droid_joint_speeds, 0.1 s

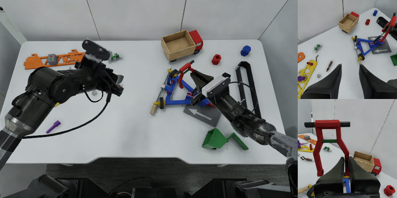R joints 12 88 -27 -31 -52 5, 363 -143 227, 81 57 -13, 58 -79 18, 7. L joints -28 74 -72 -8 51 8, 306 107 318, 52 -41 -75, -57 -82 5, 33. Camera 2 -3 847, 40 2 -92, 1 -100 -2

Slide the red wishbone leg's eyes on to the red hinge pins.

[0.00, -0.04, 0.03, 0.05, 0.03, -0.03, 1.00, -0.16, 0.28, -0.26, -0.05, 0.02, 0.04, 0.68]
